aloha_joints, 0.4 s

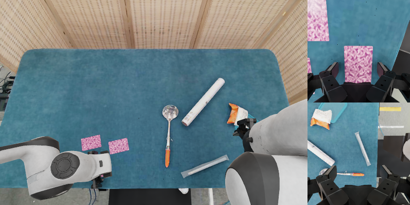R joints 1 -41 1 -153 0 112 44, 329 -243 323, 1 -1 -100, -100 -5 -1, 85. L joints -84 -34 109 -169 92 149 -35, 259 229 17, 0 -2 -100, -96 -29 0, 76. Camera 243 -3 873, 37 2 -93, 6 -100 0
[-1.471, -0.599, 1.908, -2.946, 1.601, 2.599, -0.618, 0.89, 0.020, -0.723, 0.014, -2.677, -0.004, 1.960, 0.768, 1.00]

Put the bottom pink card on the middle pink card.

[-1.477, -0.597, 1.912, -2.945, 1.607, 2.595, -0.622, 0.89, 0.020, -0.723, 0.014, -2.677, -0.004, 1.960, 0.768, 1.00]
